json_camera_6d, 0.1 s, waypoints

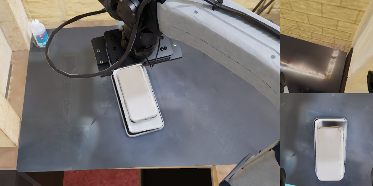R -12 -60 653, -11 24 96, 95 -25 17, 98. L -366 15 426, -31 -49 82, 93 -32 16, 98. Camera 721, 4 -41 -91
{"right": {"position": [-0.012, -0.060, 0.653], "rotation": [-0.279, -0.938, 0.206, 0.954, -0.245, 0.172], "gripper": 0.098}, "left": {"position": [-0.366, 0.015, 0.426], "rotation": [-0.187, -0.811, -0.555, 0.932, -0.324, 0.160], "gripper": 0.098}}

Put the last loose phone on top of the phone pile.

{"right": {"position": [-0.011, -0.063, 0.649], "rotation": [-0.269, -0.943, 0.195, 0.956, -0.236, 0.176], "gripper": 0.098}, "left": {"position": [-0.366, 0.015, 0.426], "rotation": [-0.186, -0.810, -0.556, 0.933, -0.323, 0.160], "gripper": 0.098}}
